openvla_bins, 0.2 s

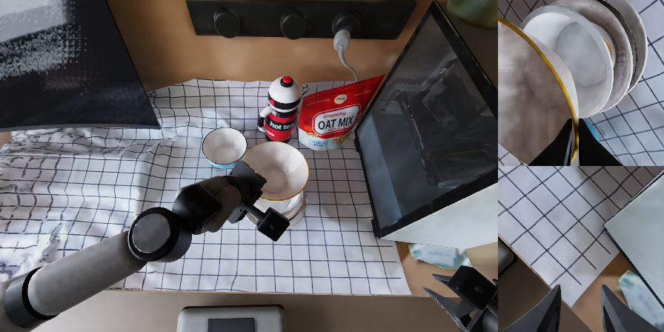R 358 230 450, -28 -8 96, 70 -70 14, 30. L 8 55 512, 35 8 93, -58 80 15, 5. Base. Camera 661, -1 -48 -88

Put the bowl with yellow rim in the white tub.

128 128 128 128 128 128 87 130 134 137 129 129 129 0 128 128 128
